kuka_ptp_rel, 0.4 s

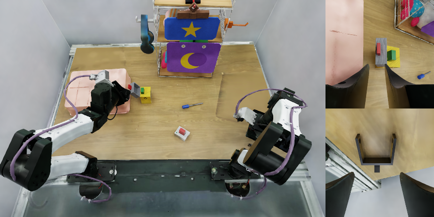R joints -35 70 43 -62 0 -99, 129 -438 74, 0 0 -100, 90 -45 0, 82. L joints -25 69 27 20 -10 -37, 335 166 126, 90 -20 -39, 3 -86 51, 27. Camera -167 -19 861, 49 2 -87, -1 -100 -2

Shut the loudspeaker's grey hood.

R: GRIP(81.5)
L: PTP_REL {A1 0.13, A2 -0.07, A3 -0.05, A4 0.00, A5 0.22, A6 0.30}
L: GRIP(26.2)
